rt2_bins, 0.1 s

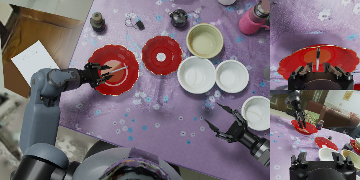R 318 -193 130, 40 85 -34, 89 -27 37, 68. L 371 203 28, 49 -50 -72, 79 61 11, 29. Camera 119 24 1186, 18 6 -98, 31 -95 0

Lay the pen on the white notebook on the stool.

0 128 128 128 128 128 128 89 129 126 126 128 128 128 181
